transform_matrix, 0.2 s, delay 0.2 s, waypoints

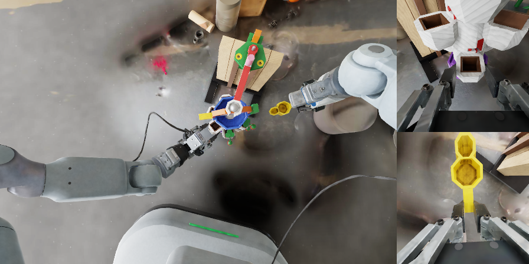R 496 -176 202, -4 9 -99, 85 53 1, 14. L 358 70 160, 67 -54 -51, -64 -77 -1, 40. Camera 289 69 967, 5 7 -100, 23 -97 -5
right matrix: -0.525 0.850 -0.045 0.496 0.845 0.527 0.090 -0.176 0.100 0.009 -0.995 0.202; gripper: 0.014
left matrix: 0.384 -0.638 0.667 0.358 -0.334 -0.770 -0.544 0.070 0.861 -0.014 -0.509 0.160; gripper: 0.040

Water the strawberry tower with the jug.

right matrix: -0.423 0.905 -0.056 0.495 0.896 0.426 0.125 -0.187 0.137 0.003 -0.991 0.138; gripper: 0.000
left matrix: 0.385 -0.639 0.666 0.358 -0.331 -0.769 -0.546 0.070 0.862 -0.010 -0.507 0.160; gripper: 0.000
